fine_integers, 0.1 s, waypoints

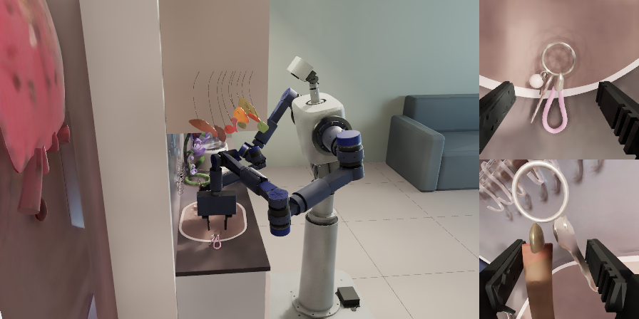R 525 147 144, 91 35 -20, 22 -84 -50, 41. L 476 306 52, 0 -4 -100, -100 1 0, 58. Camera 534 1778 871, -9 -93 -34, -100 10 0
52522,14738,14403,-20729,1712,-15291,4110,47578,30575,5238,21818,-22125,438,5809

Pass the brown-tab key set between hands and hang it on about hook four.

55228,15673,16803,-21381,-1399,-19816,0,47573,30567,5236,21725,-22089,451,5844
